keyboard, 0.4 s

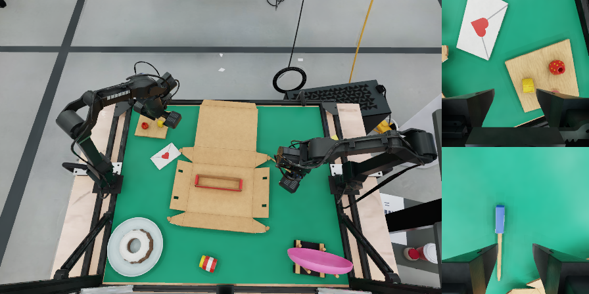R 269 954 307, -8 100 4, -58 -2 -81, 41. L -253 928 523, -1 100 0, -89 -1 45, 64. Camera 1012, -1 91 40, 100 1 0

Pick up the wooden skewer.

R> d11 f1 w1 k1 e1 l2 x1 L> a7 f1 w9 e1
